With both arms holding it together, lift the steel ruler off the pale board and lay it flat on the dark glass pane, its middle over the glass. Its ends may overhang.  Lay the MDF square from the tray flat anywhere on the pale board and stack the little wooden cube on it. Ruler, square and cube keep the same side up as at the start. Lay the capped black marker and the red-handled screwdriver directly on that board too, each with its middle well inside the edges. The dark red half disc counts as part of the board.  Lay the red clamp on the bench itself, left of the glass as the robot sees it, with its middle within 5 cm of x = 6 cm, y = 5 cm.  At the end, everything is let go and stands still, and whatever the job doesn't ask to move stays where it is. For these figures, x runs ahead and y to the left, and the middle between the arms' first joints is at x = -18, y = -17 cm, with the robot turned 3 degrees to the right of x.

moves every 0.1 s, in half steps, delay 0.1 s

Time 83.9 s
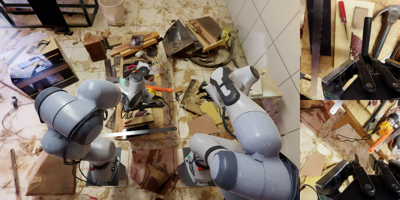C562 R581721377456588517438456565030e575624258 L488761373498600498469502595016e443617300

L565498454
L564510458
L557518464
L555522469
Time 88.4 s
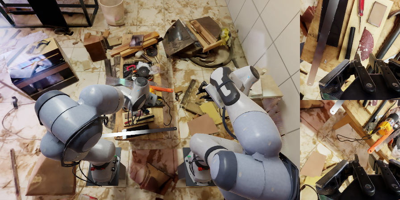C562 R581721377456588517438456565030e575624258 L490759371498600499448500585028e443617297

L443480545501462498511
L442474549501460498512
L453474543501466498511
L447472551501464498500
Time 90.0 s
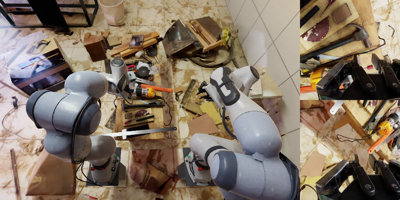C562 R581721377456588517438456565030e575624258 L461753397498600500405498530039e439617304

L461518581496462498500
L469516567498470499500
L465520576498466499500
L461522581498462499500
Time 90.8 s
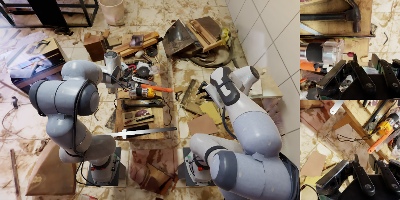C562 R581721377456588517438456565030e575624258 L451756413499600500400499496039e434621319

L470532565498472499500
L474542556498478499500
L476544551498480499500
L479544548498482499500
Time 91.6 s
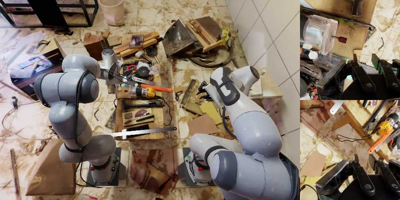C562 R581721377456588517438456565030e575624258 L444763423499600498403498475039e431626331

L499530523
L499530523
L499530523
L499526523
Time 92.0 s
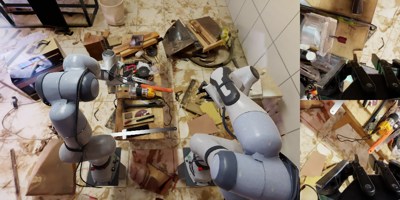C562 R581721377456588517438456565030e575624258 L444766423499600498403498475039e430627333

L499520523
L499514523
L501510522
L501510522
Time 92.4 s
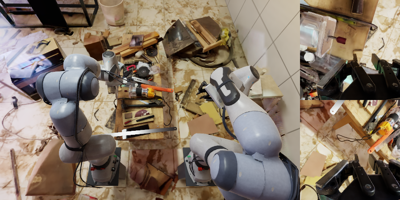C562 R581721377456588517438456565030e575624258 L444768423499600498403498474039e430628334

L501510518
L501508513
L499506506
hold
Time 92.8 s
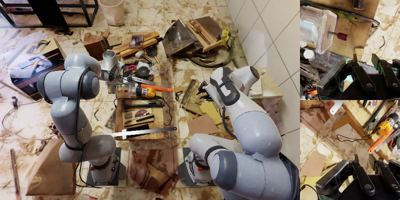C562 R581721377456588517438456565030e575624258 L444769426499600499403499474039e430629336

hold
L501496498
L501496498
L499496497
L499496497
L499496497
L499496497
L499496497
L499496497
L499496497
L499496497
L499496497
L499496497
L499496497
L499496497
L500498496
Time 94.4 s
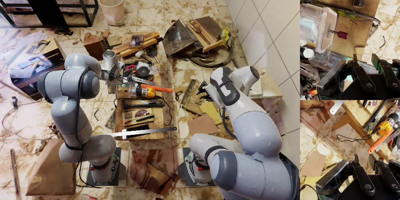C562 R581721377456588517438456565030e575624258 L444769426499600499403499474039e430629337

L500500496
L500500496
L500502496
L501516494498496495500
L501530492499492491500
L503542493499492491500
L506548496500492489500
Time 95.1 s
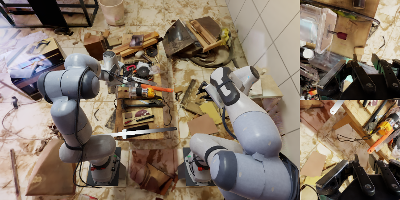C562 R581721377456588517438456565030e575624258 L443770426499600499404499474039e430629337

L508546501500492489500
L508546506500494489500
L508542508499494491500
L507538509499496491500
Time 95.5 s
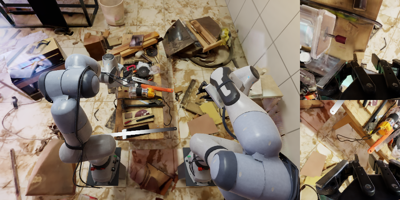C562 R581721377456588517438456565030e575624258 L443774424501600499404500472039e429630338

L507536509501496494500
L509536510501496494500
L508536512501496494500
L508532512501496494500
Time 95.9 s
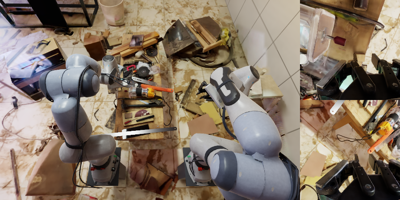C562 R581721377456588517438456565030e575624258 L443776424501600499404501472039e429632340

L508528512501496494500
L508524512501496494500
L507520514
L507518514
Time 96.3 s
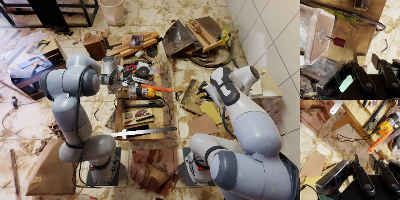C562 R581721377456588517438456565030e575624258 L444778424502600499404501471039e428632341

L507518514
L505518513
L504514511
L502508510
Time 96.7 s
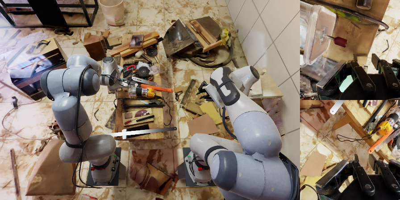C562 R581721377456588517438456565030e575624258 L444780424503600499405503469039e428633342

L501502507
L500498504
L499494502
L499494497
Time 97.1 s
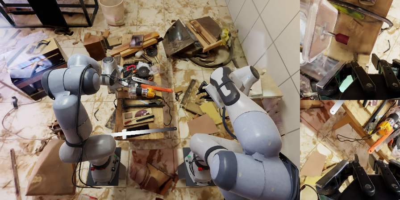C562 R581721377456588517438456565030e575624258 L445781426504600499405504469039e428634344

L498496495
L501496494
L501496494
L501496494
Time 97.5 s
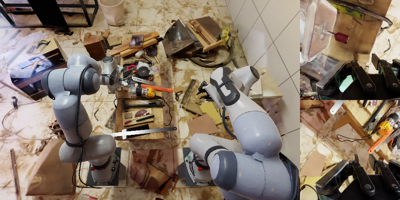C562 R581721377456588517438456565030e575624258 L444781426504600499405504470039e428634344

L501496494
L501496494
L501496494
L501496494
L501496494
L501496494
L501496494
L500496496
L500496496
L499496497
L499498497
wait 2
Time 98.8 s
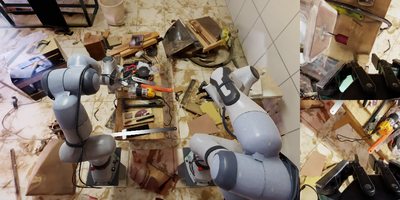C562 R581721377456588517438456565030e575624258 L445780425504600499405504470039e428634343

hold
hold
hold
L500500500502500501461
L500500500502500501461
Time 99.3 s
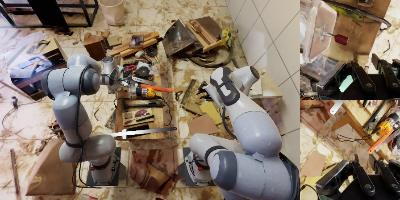C562 R581721377456588517438456565030e575624258 L444780425504600499405504470039e428634343

L500500500502500501462
L501500503502500501474
L501500503502500501474
L501500503502500501474
